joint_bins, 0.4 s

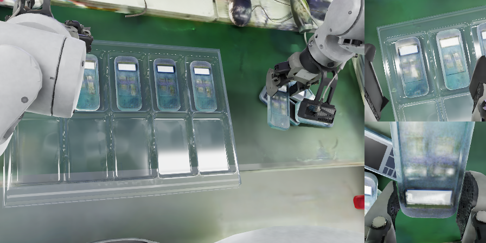R joints 40 -70 -81 -85 -102 -16 -42, 420 -298 90, -12 2 -99, 19 98 0, 54. L joints 58 -50 -60 -125 55 35 -76, 464 182 206, 67 -12 -73, -18 -98 0, 77. Camera 146 190 704, 29 -35 -89, -11 -94 33

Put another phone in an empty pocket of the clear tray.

130 116 142 102 138 115 149 28 128 128 128 128 128 128 128 160
